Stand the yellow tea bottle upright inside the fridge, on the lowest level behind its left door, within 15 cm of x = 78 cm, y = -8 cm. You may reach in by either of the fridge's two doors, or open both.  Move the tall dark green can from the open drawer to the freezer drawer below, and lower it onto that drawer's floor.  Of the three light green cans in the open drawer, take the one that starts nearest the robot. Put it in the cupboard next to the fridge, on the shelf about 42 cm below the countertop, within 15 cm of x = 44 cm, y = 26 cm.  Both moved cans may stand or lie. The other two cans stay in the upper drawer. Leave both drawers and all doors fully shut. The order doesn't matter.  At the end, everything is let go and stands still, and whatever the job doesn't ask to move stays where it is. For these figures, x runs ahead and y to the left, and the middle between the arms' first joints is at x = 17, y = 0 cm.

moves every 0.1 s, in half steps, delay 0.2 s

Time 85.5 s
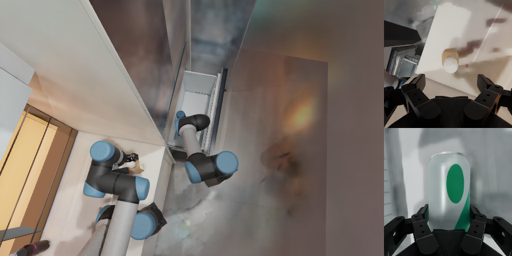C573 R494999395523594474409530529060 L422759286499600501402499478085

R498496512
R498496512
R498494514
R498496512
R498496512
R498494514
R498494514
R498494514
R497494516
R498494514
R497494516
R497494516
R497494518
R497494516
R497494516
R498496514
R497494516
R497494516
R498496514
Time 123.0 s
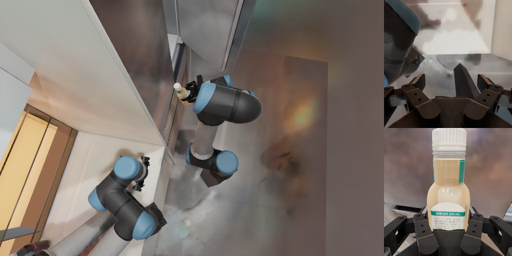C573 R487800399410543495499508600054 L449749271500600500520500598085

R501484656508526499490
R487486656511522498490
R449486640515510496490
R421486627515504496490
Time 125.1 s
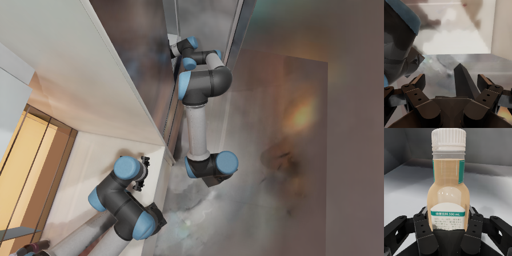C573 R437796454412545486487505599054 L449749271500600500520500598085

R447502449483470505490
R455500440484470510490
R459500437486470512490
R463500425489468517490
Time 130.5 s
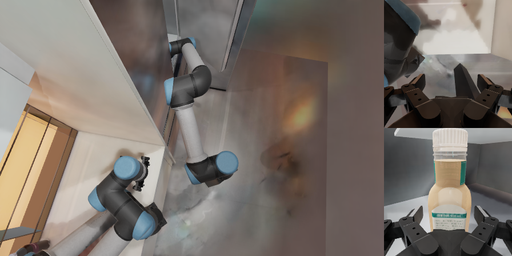C573 R415801416430516431430500571085 L449749271500600500520500598085

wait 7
R514496516
R529492531
R542492541
R542496539
R526500524
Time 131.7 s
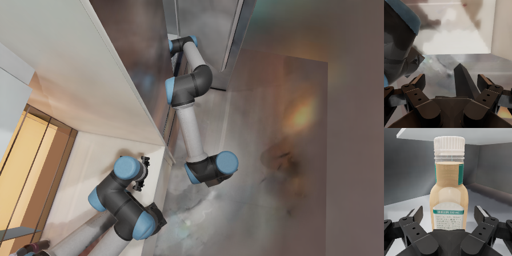C573 R418799419429516431430500571085 L449749271500600500520500598085

R510504512
R500506500
R500506500
R500506500
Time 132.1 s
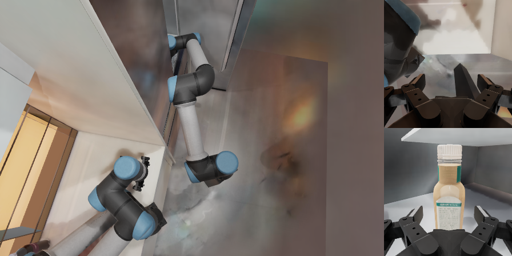C573 R422798423429516431430500571085 L449749271500600500520500598085

R500506500
R500506500
R500506500
R500506500
R500506500
R500506500
R500506500
R500504500
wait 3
R500512528523500496500
R499524559544500493500
R514530587565502486500
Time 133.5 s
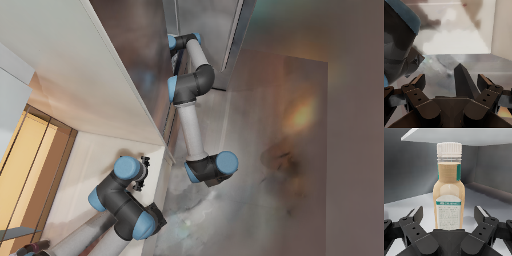C573 R422799423430517431430499571085 L449749271500600500520500598085

R529530598572502483500
R563526597573506475500
R587522591569510475500
R609514566555518474500
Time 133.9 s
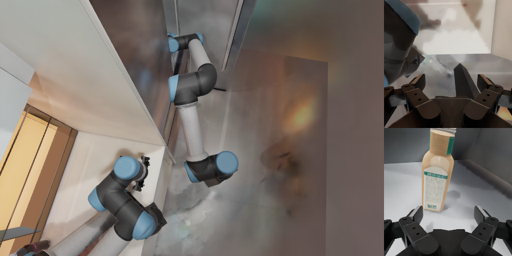C573 R425806438432548444429478567085 L449749271500600500520500598085

R614508549544522479500
R614502524529526482500
R612500512523526485500
R608498495514528490500
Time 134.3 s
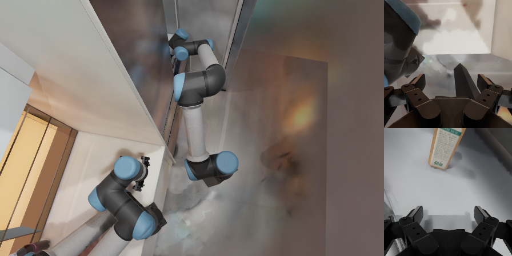C573 R444810450437572472432467566085 L449749271500600500520500598085

R607496489511528494500
R620494473505534497500
R634496461501540496500
R642496446492546497500
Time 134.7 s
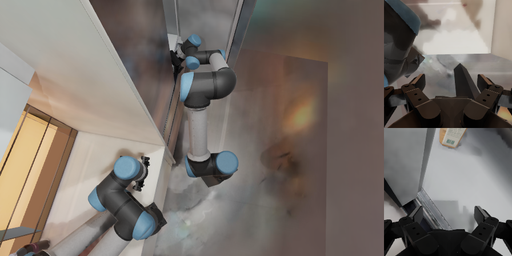C573 R464811449438578489442465574085 L449749271500600500520500598085

R641494441488546498500
R640494437481548503500
R639496439479548505500
R641496441474548510500
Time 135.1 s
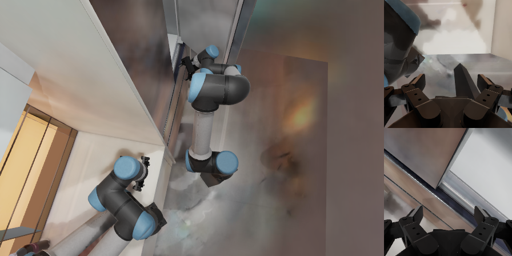C573 R489812439438579502465470589085 L449749271500600500520500598085

R643496444472548512500
R647496455469548515500
R647496467469550515500
R647496495471544518500
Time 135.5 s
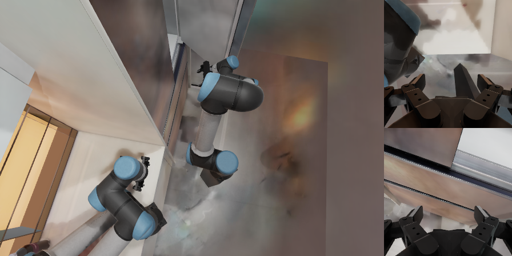C573 R515812429435576508495485599085 L449749271500600500520500598085

R641496514475542518500
R636494550481532519500
R628496571485528520500
R618496598491522521500
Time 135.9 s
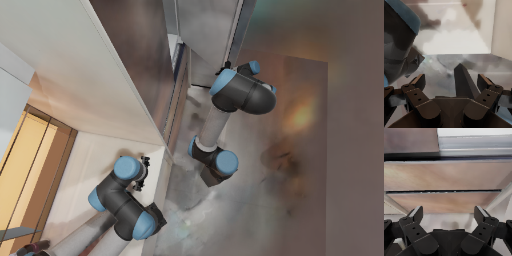C573 R541812428430570514523504597085 L449749271500600500520500598085

R609496606493518519500
R597496619497514520500
R590494624499512520500
R577496630503512521500
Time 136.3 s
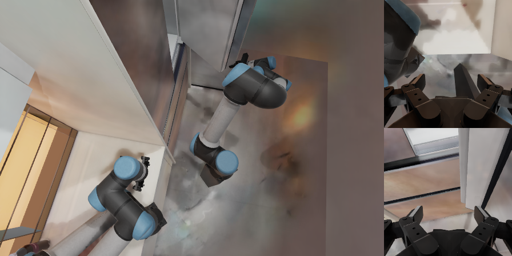C573 R563811446424562519535514593085 L449749271500600500520500598085

R570494635505512521500
R525496638505510519500
R486496638503510517500
R426498598503506509500
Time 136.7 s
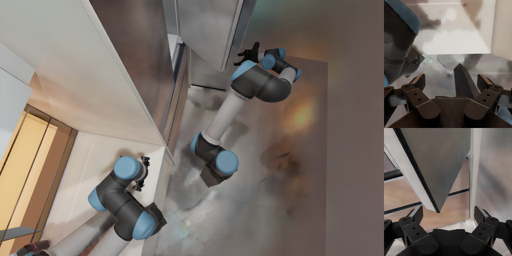C573 R576810470418551526539517590085 L449749271500600500520500598085

R399500561
R413500510
R451496492
R472494471
